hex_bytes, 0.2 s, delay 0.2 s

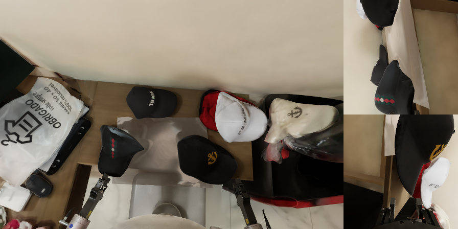R 252 774 -32, -15 35 92, -5 -93 35, 39. L -245 769 -13, 36 32 88, -12 95 -30, 39. Camera 818, 1 95 30, 100 -1 0

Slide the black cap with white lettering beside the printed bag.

8008008008008008006CA8136FE7C490A8087506AE
